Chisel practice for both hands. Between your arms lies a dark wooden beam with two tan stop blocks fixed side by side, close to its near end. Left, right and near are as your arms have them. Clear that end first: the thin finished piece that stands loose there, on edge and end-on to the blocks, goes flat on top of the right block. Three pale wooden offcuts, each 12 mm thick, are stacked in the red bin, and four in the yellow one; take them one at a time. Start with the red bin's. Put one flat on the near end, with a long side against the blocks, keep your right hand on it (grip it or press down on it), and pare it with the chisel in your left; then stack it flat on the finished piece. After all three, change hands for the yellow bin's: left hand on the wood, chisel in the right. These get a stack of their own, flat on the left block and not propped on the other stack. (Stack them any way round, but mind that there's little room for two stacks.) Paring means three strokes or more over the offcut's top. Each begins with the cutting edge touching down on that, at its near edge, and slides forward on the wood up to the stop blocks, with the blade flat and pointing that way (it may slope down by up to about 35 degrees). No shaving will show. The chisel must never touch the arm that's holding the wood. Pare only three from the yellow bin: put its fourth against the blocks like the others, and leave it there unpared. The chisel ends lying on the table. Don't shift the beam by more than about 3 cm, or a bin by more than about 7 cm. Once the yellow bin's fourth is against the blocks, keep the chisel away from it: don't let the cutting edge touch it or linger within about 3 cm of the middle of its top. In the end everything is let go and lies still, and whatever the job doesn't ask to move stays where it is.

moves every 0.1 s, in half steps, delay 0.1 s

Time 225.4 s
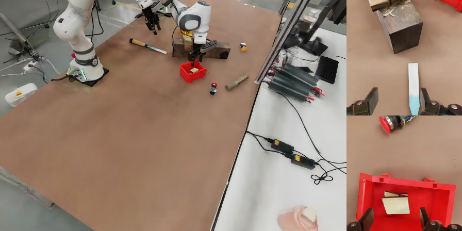C553 R551691501506600494424500435067e443570486 L484685574546587482463500407062e498561674

L457514504496498491500
L430524512494500485500
L447514510497500489500
L460510503496498491500
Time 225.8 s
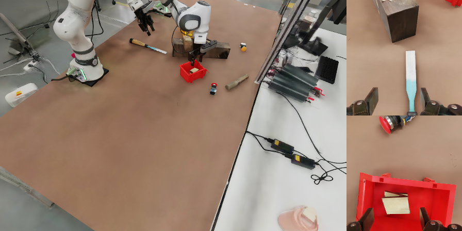C553 R551691501506600494424500435067e443570486 L473689576552583480464500407062e492564671

L457514504496498491500
L432524513494500485500
L447516510497500489500
L462510502498500492500
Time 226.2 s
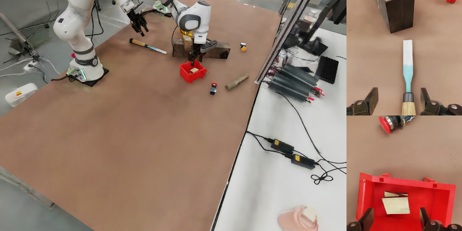C553 R551691501506600494424500435067e443570486 L462692578558578477464500407062e485569667

L469510499497498494500
L454516509496500491500
L457512508496500491500
L477506501498498495500
